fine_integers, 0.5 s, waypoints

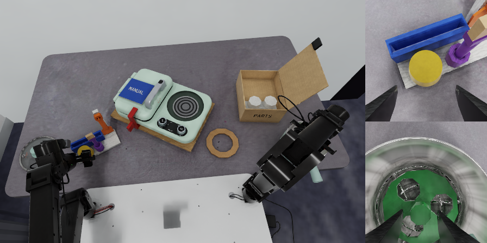R 165 -548 86, 19 -29 -94, -83 -56 1, 38. L 182 331 93, 57 3 -82, 4 -100 0, 65. Camera -146 -44 865, 50 -3 -87, -9 -100 -1
16531,-54821,8615,25958,-13771,4546,3804,18197,33142,9287,-29820,-658,-9356,6534

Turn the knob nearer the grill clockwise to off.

16491,-54585,11803,26013,-13813,4528,3860,18196,33143,9283,-29818,-647,-9340,6600
